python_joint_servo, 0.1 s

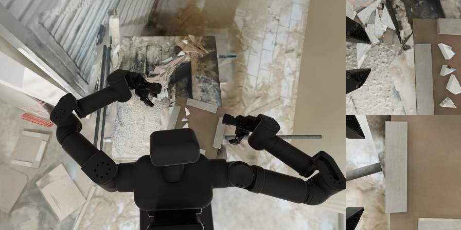R joints 82 -73 -64 -153 -18 59 52, 237 -331 37, 5 16 -98, 95 -30 0, 108. L joints -80 49 -88 -110 16 36 -69, 421 105 61, -12 -32 -94, -94 34 0, 46. Camera -17 -7 1164, 30 0 -95, -2 -100 -1
right.servo_j([1.428, -1.266, -1.114, -2.667, -0.318, 1.024, 0.901])
right.gripper.move(0.108)
left.servo_j([-1.402, 0.848, -1.536, -1.919, 0.271, 0.629, -1.200])
left.gripper.move(0.046)

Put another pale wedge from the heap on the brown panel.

left.servo_j([-1.376, 0.810, -1.508, -2.012, 0.270, 0.750, -1.176])
left.gripper.move(0.000)
